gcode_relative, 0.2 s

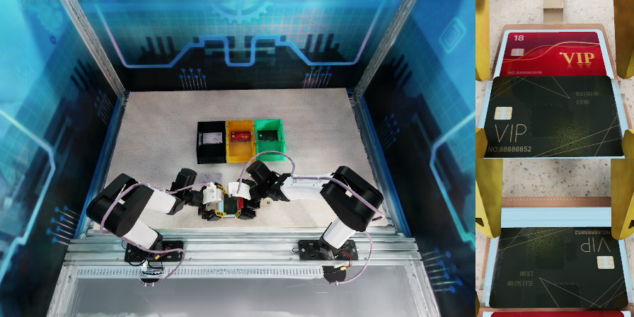R 173 11 29, -4 68 -73, 100 5 -1, 90. L 170 65 22, 1 -87 -50, -100 -2 0, 79. Camera -166 0 942, 50 1 -86, 0 -100 -1

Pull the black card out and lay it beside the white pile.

T1 G91 G1 X0.7 Y1.0 Z0.3 A0.0 B0.0 C0.0 S90.4
T2 G91 G1 X0.0 Y0.0 Z0.0 A0.0 B0.0 C0.0 S79.7
